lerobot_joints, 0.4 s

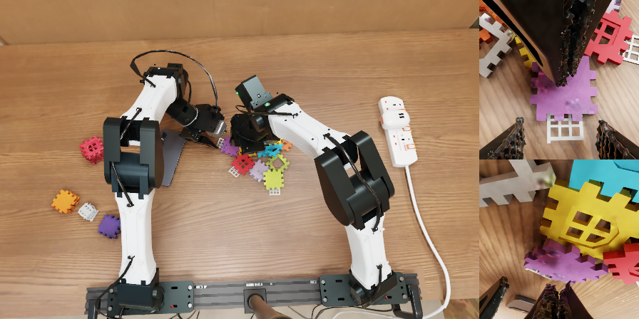R joints 29 127 90 -37 -24 109, 386 40 40, 3 47 -88, -97 -20 -14, 0. L joints -7 144 112 -72 40 115, 406 87 32, -27 -62 -74, -90 44 -4, 46. Camera 33 32 908, 33 0 -94, -4 -100 -1
{"right_j1.pos": 29.2, "right_j2.pos": 126.5, "right_j3.pos": 90.2, "right_j4.pos": -37.4, "right_j5.pos": -23.6, "right_j6.pos": 108.7, "right_grip.pos": 0, "left_j1.pos": -7.1, "left_j2.pos": 143.5, "left_j3.pos": 111.7, "left_j4.pos": -72.5, "left_j5.pos": 40.0, "left_j6.pos": 114.9, "left_grip.pos": 54}

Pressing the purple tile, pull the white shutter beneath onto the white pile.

{"right_j1.pos": 28.6, "right_j2.pos": 128.6, "right_j3.pos": 91.6, "right_j4.pos": -38.5, "right_j5.pos": -24.4, "right_j6.pos": 106.6, "right_grip.pos": 0, "left_j1.pos": -7.0, "left_j2.pos": 144.1, "left_j3.pos": 110.4, "left_j4.pos": -70.8, "left_j5.pos": 40.5, "left_j6.pos": 113.1, "left_grip.pos": 54}
